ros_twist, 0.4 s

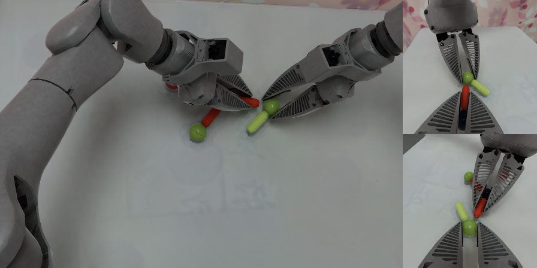R 519 -104 33, -13 50 -86, 97 25 0, 33. L 533 -45 39, -13 -67 -73, -98 20 -1, 16. Camera 285 132 799, 23 -11 -97, -8 -99 9

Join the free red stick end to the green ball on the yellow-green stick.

right_twist: {linear: {x: 0.000, y: 0.000, z: 0.000}, angular: {x: 0.00, y: 0.00, z: 0.00}}
right_gripper: {position: 0.000}
left_twist: {linear: {x: -0.001, y: 0.000, z: -0.001}, angular: {x: 0.00, y: 0.00, z: 0.01}}
left_gripper: {position: 0.000}
